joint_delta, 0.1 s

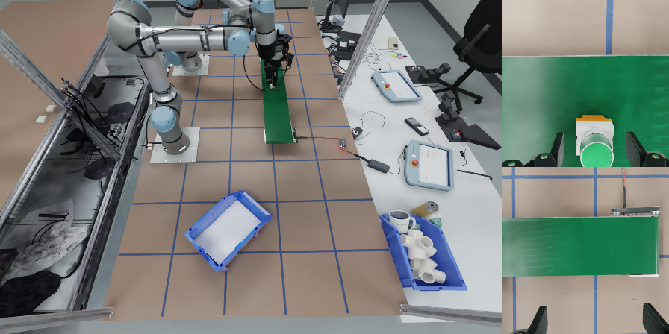R joints 93 -90 92 -99 -91 2, 517 -220 334, 12 0 -99, 0 -100 0, 89. L joints -110 -118 -88 -64 90 -21, 571 23 115, 0 0 -100, 0 -100 0, 61. Camera 426 -1114 1013, 0 51 -86, 100 -1 -1

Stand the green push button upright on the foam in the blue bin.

L522555535413500522499
